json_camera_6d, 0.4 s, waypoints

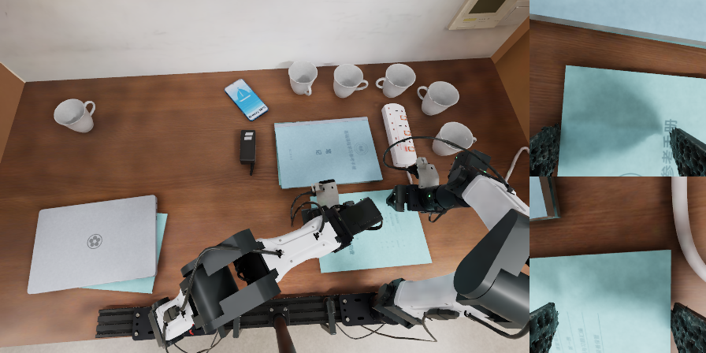R 386 70 786, -19 17 97, 98 8 18, 84. L 173 100 782, 13 -11 99, 97 -19 -15, 84. Camera 789, -1 -36 -93
{"right": {"position": [0.386, 0.070, 0.786], "rotation": [0.048, -0.982, 0.183, 0.981, 0.081, 0.179], "gripper": 0.084}, "left": {"position": [0.173, 0.100, 0.782], "rotation": [-0.208, -0.975, -0.083, 0.970, -0.195, -0.145], "gripper": 0.084}}

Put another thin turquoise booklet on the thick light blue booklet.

{"right": {"position": [0.310, 0.033, 0.748], "rotation": [0.066, -0.984, 0.164, 0.939, 0.117, 0.324], "gripper": 0.084}, "left": {"position": [0.164, 0.064, 0.731], "rotation": [-0.207, -0.978, -0.036, 0.946, -0.191, -0.261], "gripper": 0.084}}
